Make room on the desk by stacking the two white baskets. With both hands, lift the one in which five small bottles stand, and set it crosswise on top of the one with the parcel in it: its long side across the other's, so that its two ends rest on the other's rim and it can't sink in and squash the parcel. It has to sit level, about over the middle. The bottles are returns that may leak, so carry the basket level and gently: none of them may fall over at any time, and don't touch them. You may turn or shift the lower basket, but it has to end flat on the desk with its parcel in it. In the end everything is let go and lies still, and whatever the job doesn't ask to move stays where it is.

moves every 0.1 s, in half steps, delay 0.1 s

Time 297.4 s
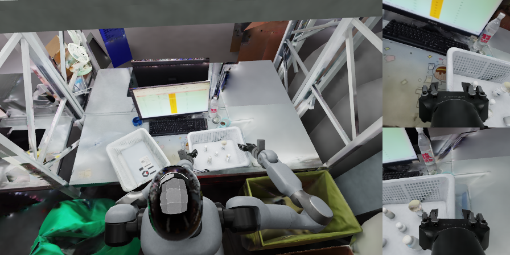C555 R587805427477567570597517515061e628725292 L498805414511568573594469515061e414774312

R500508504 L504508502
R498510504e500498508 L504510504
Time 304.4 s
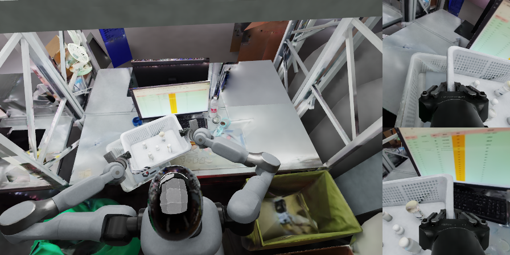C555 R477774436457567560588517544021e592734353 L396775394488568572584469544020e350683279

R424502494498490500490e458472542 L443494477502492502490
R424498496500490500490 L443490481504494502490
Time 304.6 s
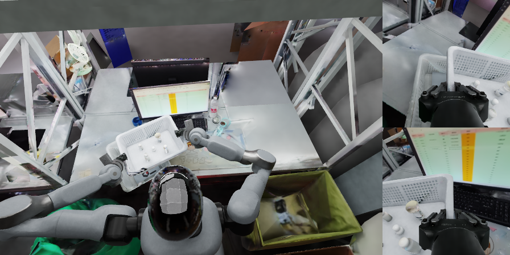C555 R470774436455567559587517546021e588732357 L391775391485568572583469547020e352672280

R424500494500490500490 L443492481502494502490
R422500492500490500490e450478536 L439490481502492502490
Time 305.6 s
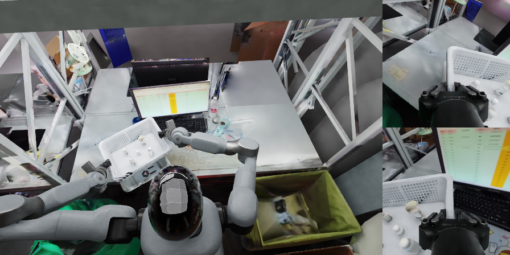C555 R445776434450568555583517554021e570724368 L370777382480568570579469553020e359655275

R484508493 L488496505
R486510495e494480508 L490500508
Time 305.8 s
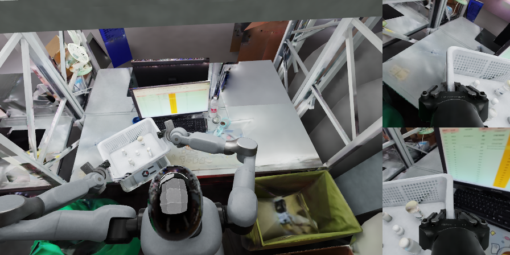C555 R444776434450567555582517554021e569724369 L369778381479568570579469553020e359656275

R486514495e494476510 L490502508
R488510497 L494502508
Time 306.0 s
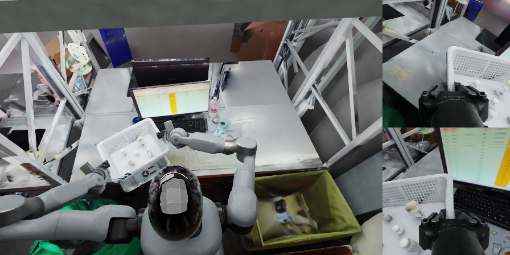C555 R443778433450568554582517554021e568722369 L368779381479568570579469553020e359656275

R492506498 L496496508
R494508496 L498498508
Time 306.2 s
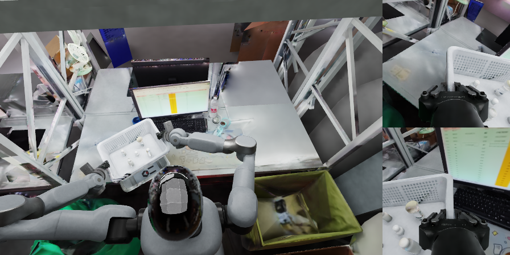C555 R443778434450567555582517554021e568722370 L368779381479568570579469553020e358657276

R494512496 L498502508
R494516496e498490504 L498506506
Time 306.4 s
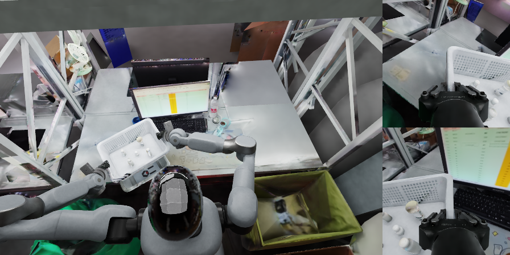C555 R443778434450567555582517554021e568721370 L367780382479567571579469553020e358657276

R494512494e498490504 L500504504
R496508492
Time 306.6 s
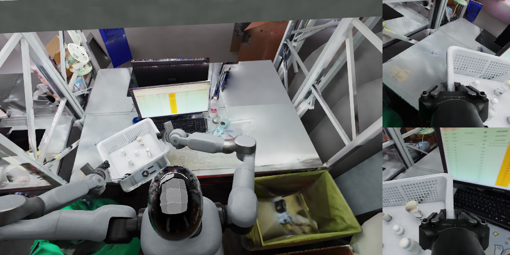C555 R442779434450567555583517554021e568721370 L367780382479567571579469553020e358658276

R496508492
R496508492
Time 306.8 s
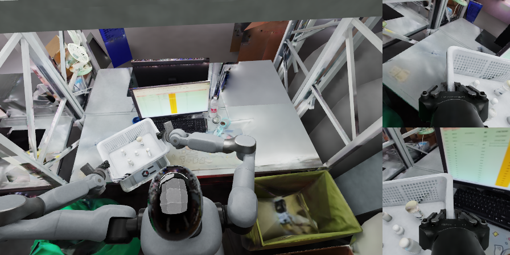C555 R442779434450567555583517554021e568720370 L367780382479567571579469553020e358658276

R496508492
R496508492
R496508492
R496508492
R496508492498498500540 L500500502500500500540
R496508492498498500540 L500500502500500500540
R496508494500498500535 L498500500498498500536
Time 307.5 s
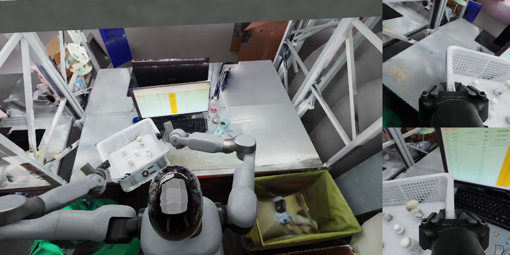C555 R442780433449567554582518555043e568721370 L368780383480567572579468552044e357658276

R502504500500500498517 L494500498498498502517
L494500500500500502505
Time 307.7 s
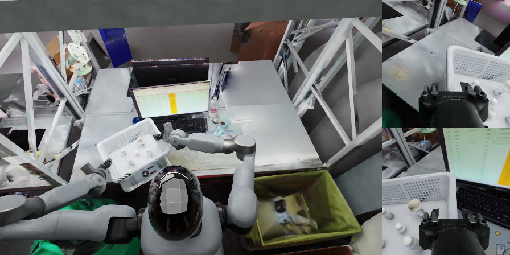C555 R442780432449567554582518555059e568721370 L368780383479567571579468553059e357658276

hold
R502498504 L496500498
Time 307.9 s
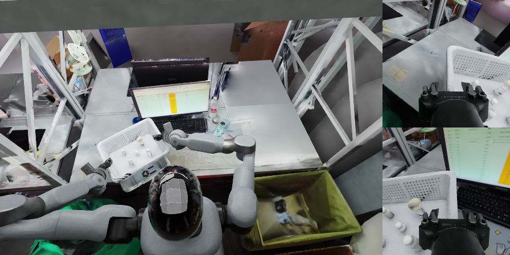C555 R442780432449568554582518555060e568721370 L368780383480567571579469552060e357658276

R502498504 L496500500
R502482502 L496482498
R502466500 L498466496
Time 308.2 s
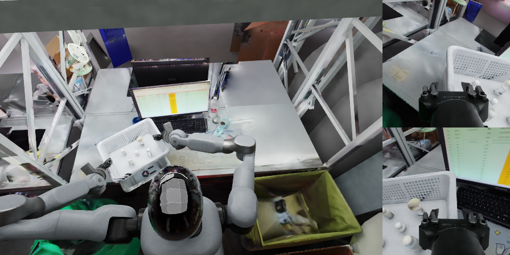C555 R442780433450568554582517554060e568720370 L367779382479567571579469553060e358656276

R502444492 L502446492
R509436488 L505442482
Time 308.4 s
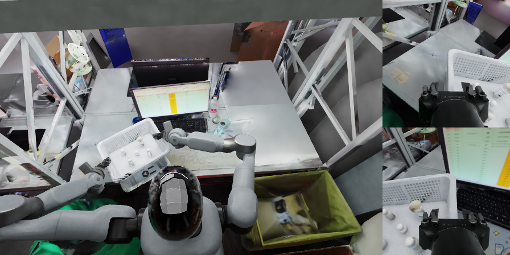C555 R442775432450568554582517554060e568718371 L367774382479567571579469553060e361652273

R509436484 L503440476
R511440482 L503446472
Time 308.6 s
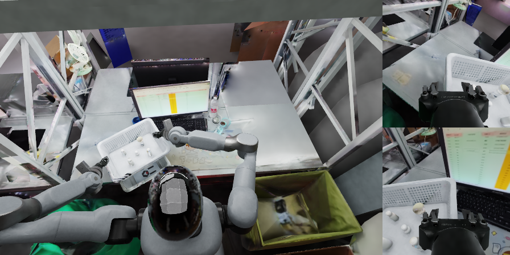C555 R443769431450568554582517554060e570716371 L366768379478567571579469553060e365646270

R511448480 L503454472
R511454482e518464501 L503460474
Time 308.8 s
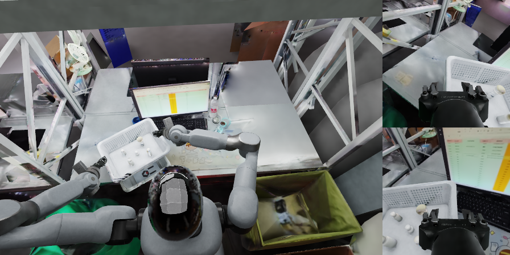C555 R444763429450568554582517554060e571713371 L366763377479567571579469553060e370641266

R507474488e512472501 L505478484
R504490496 L504494494
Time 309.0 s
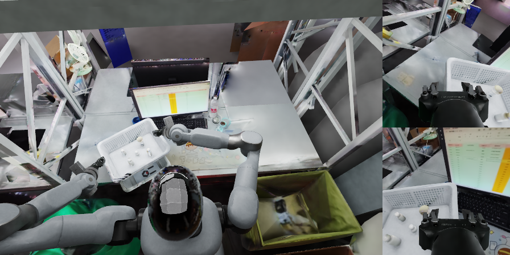C555 R445760428449567554582518555060e572711371 L366760375478567571579469553060e372638264

L506502498
L504500498
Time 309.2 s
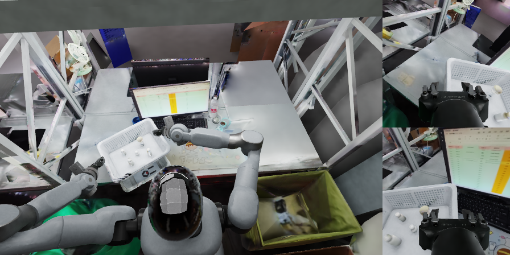C555 R445760428450567554582517555060e573710371 L366760375478567571579469553060e373638263

L504500500
hold
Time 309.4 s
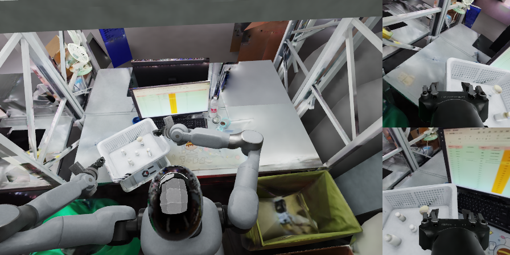C555 R445760428450567554582517555060e573710371 L367760375479567571579469553060e373638263

hold
hold
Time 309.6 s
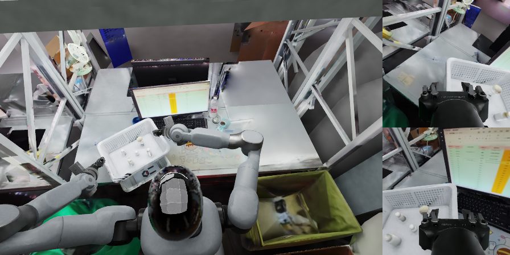C555 R445760428450567554582517555060e573710371 L367760375479567571579469553060e373638263

hold
hold
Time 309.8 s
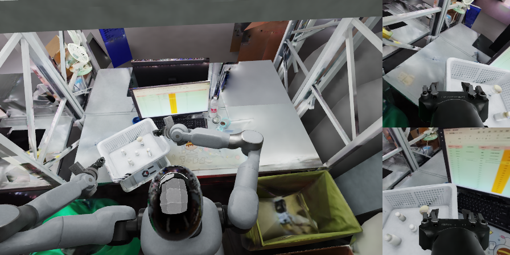C555 R445760427450567554582517555060e573710371 L367760375479567571579469553060e373638263

hold
hold
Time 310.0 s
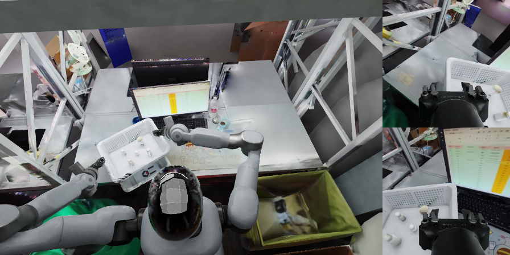C555 R445760427450567554582517555060e573710371 L367760375479567571579469553060e373638263

hold
hold
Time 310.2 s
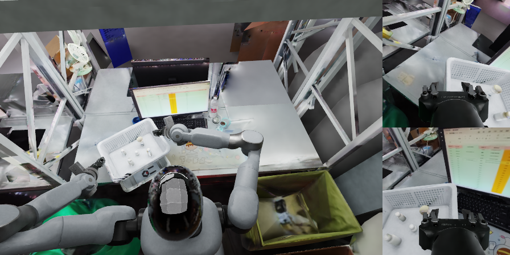C555 R445760427450567554582517555060e573710371 L367760375479567571579469553060e373638263

hold
hold
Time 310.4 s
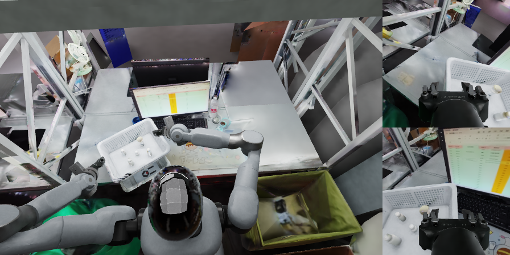C555 R445760427450567554582517555060e573710371 L367760375479567571579469553060e373638263

done
